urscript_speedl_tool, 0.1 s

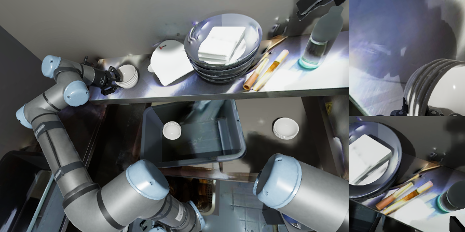R 264 331 444, -15 86 48, 97 3 25, 87. L -423 590 578, 31 87 39, 54 -50 68, 19. Camera 1062, -23 83 51, 96 26 0

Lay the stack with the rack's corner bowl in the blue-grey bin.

speedl(in_tool([0.000, 0.000, 0.000, 0.00, 0.00, 0.00]), a=5) # right
rq_move(1) # right
speedl(in_tool([0.001, 0.024, -0.043, 0.00, 0.00, 0.00]), a=5) # left
rq_move(255) # left
